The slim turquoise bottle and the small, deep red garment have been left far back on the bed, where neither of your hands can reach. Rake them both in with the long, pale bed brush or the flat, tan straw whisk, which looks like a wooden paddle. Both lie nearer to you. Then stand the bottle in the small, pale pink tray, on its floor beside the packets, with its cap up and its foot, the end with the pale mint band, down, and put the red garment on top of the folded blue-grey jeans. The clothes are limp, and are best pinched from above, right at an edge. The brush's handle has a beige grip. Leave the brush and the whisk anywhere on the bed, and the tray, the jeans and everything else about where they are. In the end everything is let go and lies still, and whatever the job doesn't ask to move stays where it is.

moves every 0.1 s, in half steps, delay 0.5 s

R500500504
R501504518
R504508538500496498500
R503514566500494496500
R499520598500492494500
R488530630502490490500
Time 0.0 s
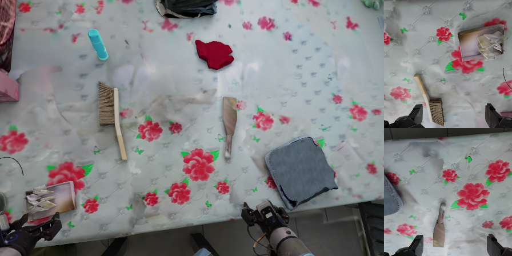C573 R590706233497588548400499497088 L408706227498588548400499497088

R472542659502490490500
R447556688505488488500
R414572710509486488500
R375590724511486489500
R389574675510488493500
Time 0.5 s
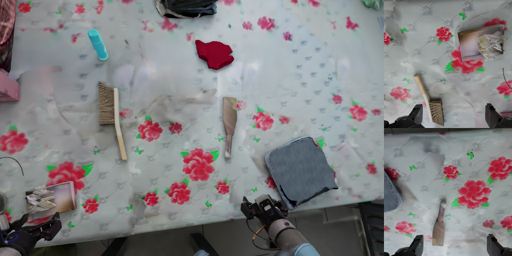C573 R591708240497588548400500495088 L408706227498588548400499497088

R353590677512488495500
R315606675514488495500
R343588636512490497500
R301608638516490499500
R257626626518488501500
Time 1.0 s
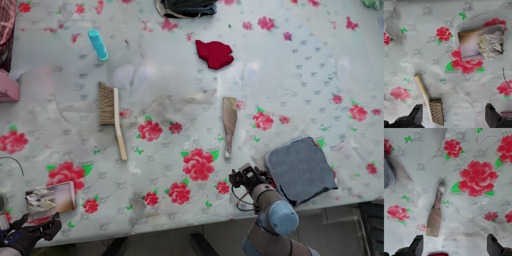C573 R582717268499587550401506489088 L408706227498588548400499497088

R297604596516492501500
R256624584518490503500
R315592555514492503500
R274614543516490505500
R235634523518490509500
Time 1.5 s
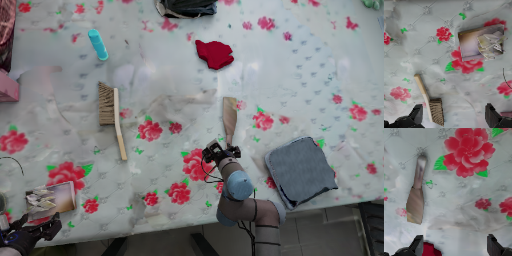C573 R558731292498583556402509483088 L408706227498588548400499497088

R281612513516492507500
R250630492517490511500
R318596487514494509500
R291610466513492511500
R277622443515490513500
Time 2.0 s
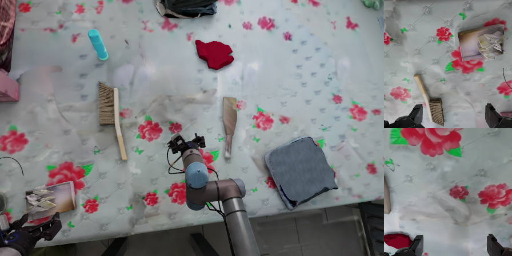C573 R525748304494578562403510479088 L408706227498588548400499497088

R320600449511492511500
R313606433511492513500
R322604423511492513500
R330602415511492513500
R350592418509494512500
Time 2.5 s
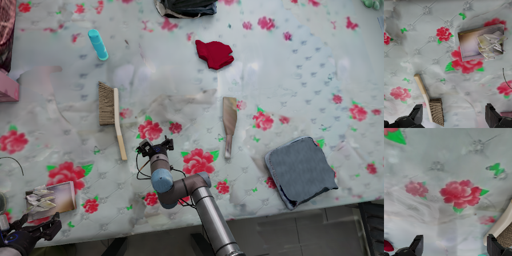C573 R491766304488572568403507476088 L408706227498588548400499497088

R387572434508494508500
R426548454506496506500
R457528474
R479514487
R490506494
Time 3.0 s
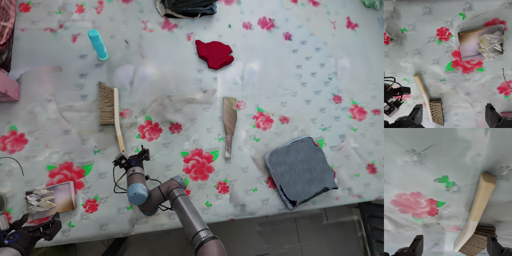C573 R463782294481567572404503472088 L408706227498588548400499497088

R494504498
hold
hold
hold
hold
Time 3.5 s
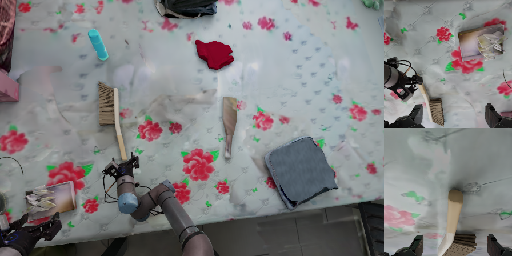C573 R452789287477564573405500470088 L408706227498588548400499497088

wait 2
R500508502
R500520504
R500528504500500500493
R500536506500500500493
R500538506500500500490
R498540508
R498542508500500500490
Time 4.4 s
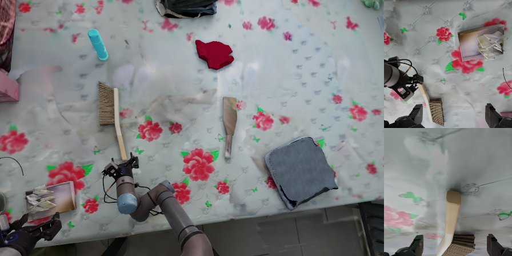C573 R451790287477564573405500470088 L408706227498588548400499497088

R498542508500500500493
R498542508500500500491
R498542508500500500493
R498542508500500500491
R500542508500500500493
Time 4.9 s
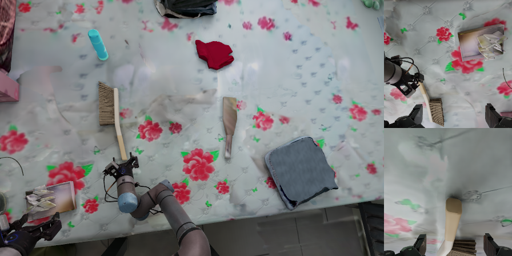C573 R451795287477564573405500470080 L408706227498588548400499497088

R500540508500500500492
R500538508500500500494
R500528506500500500460
R500518504500500500460
R500510502500500500460
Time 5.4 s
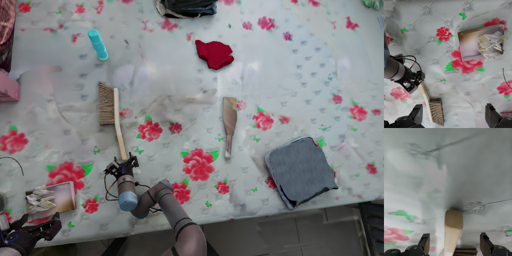C573 R450801289477564573405500470071 L408706227498588548400499497088

R500504502500500500460
R500502502500500500460
R500500502500500500460
R500498500500500500473
R502498500498500500473
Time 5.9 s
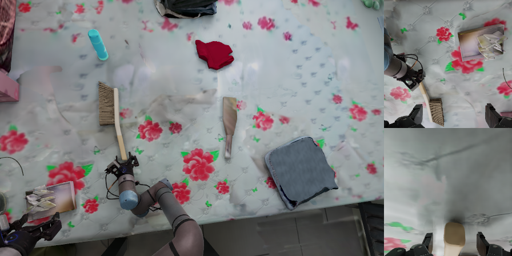C573 R450806289477564573405500470060 L408706227498588548400499497088

R502488500500500500473
R500478500
R500466500504508500490
R500458500508514500490
R502454500512524503490
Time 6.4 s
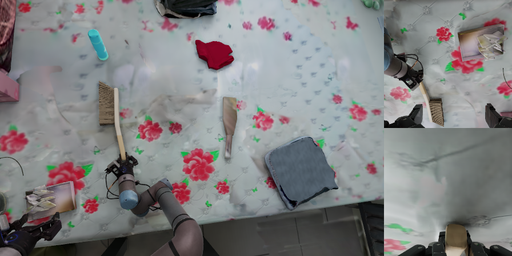C573 R450807290477564573405500470028 L408706227498588548400499497088

R500450500518530503490
R500448500520536503490
R500448500522540503490
R500454500522540503490
R502456498522538503490
